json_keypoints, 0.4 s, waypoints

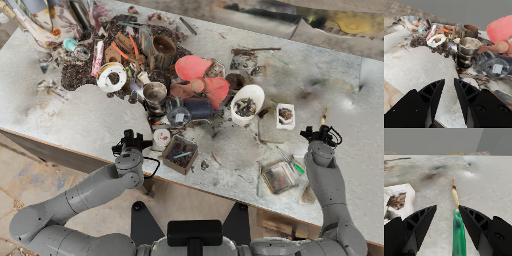R 539 -565 63, 74 -35 -58, -41 -91 4, 49. L 462 235 191, 76 14 -64, 18 -98 0, 30. Camera 4 10 1219, 43 -1 -90, 0 -100 1
{"right": {"points": [450.2, -522.6, 131.9, 552.8, -533.7, 61.6, 524.8, -596.2, 64.1]}, "left": {"points": [371.6, 218.8, 267.9, 466.8, 210.7, 191.2, 457.9, 259.4, 191.1]}}

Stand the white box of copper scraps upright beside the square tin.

{"right": {"points": [539.0, -475.2, 154.5, 628.8, -450.4, 71.3, 620.6, -519.5, 71.0]}, "left": {"points": [371.5, 218.5, 267.9, 466.8, 210.3, 191.2, 457.8, 259.5, 191.1]}}
